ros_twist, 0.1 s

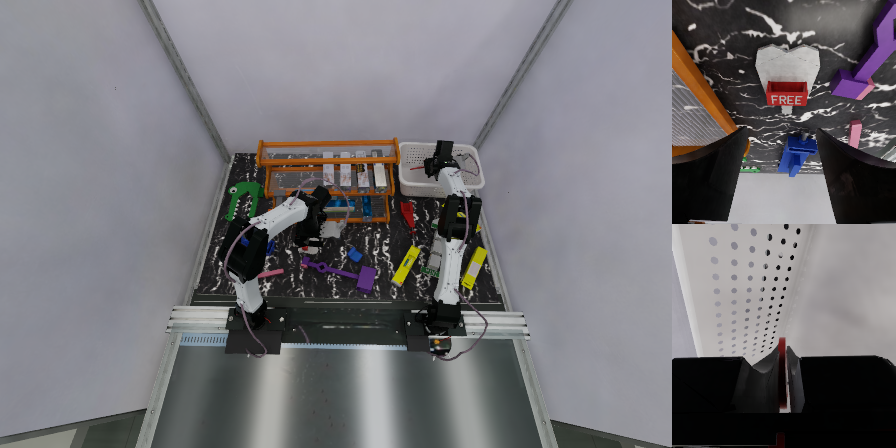R 663 -356 72, 72 -21 -67, -70 -24 -67, 6. L 296 162 74, 3 -1 -100, -100 7 -3, 74. Camera -152 17 975, 49 2 -87, 3 -100 -1

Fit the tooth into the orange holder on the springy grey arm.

right_twist: {linear: {x: 0.018, y: -0.007, z: -0.019}, angular: {x: 0.00, y: -0.05, z: -0.03}}
right_gripper: {position: 0.000}
left_twist: {linear: {x: -0.001, y: 0.001, z: 0.004}, angular: {x: 0.00, y: 0.00, z: 0.00}}
left_gripper: {position: 0.075}
